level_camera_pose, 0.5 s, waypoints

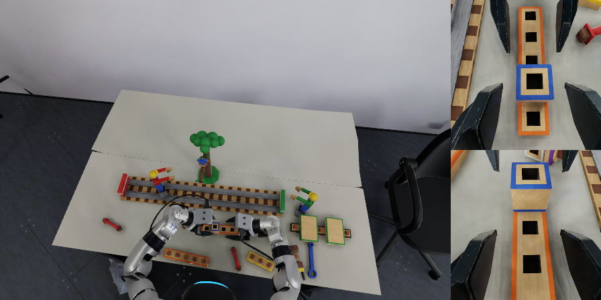R 28 1044 255, -87 49 4, 5 1 100, 53. L -35 1017 260, 71 70 -4, -5 0 -100, 53. Camera 1073, 1 87 49, 100 -1 0
R507761314413549504505501600053 L491754315571570496495500400053

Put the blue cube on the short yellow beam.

R500764314413549503504500600052 L496760315571570497495500400051
